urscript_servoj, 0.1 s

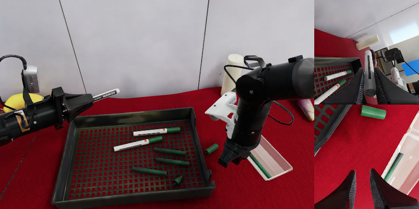R joints 21 106 -61 -8 49 -14, 305 -197 81, 4 -4 -100, 67 -74 5, 18. L joints 6 118 -53 71 -68 -94, 431 153 178, 53 -84 -15, -28 -34 90, 13. Camera -16 6 570, 73 -4 -69, -8 -100 -3
servoj([0.3650, 1.8527, -1.0599, -0.1335, 0.8564, -0.2405]) # right
rq_move(209) # right
servoj([0.1057, 2.0534, -0.9326, 1.2410, -1.1826, -1.6332]) # left
rq_move(223) # left

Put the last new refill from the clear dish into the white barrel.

servoj([0.2480, 1.8048, -1.0007, -0.0977, 0.8229, -0.2236]) # right
rq_move(208) # right
rq_move(255) # left
